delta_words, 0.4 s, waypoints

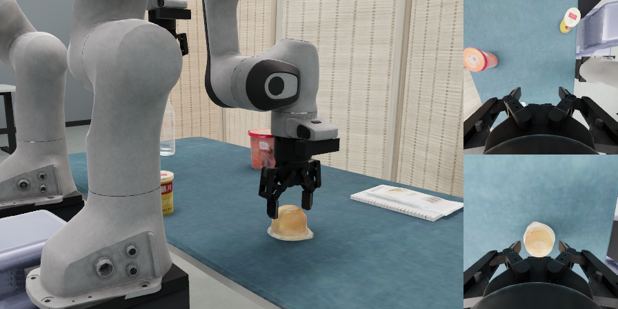R 119 309 861, -1 100 -1, -81 -1 -59, 85. L -190 43 1279, 0 100 1, -81 0 -58, 85. Camera 356, 0 22 98, 100 0 0

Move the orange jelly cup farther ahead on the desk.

R right 2 down 26 away 1 tipaway 0 close 40
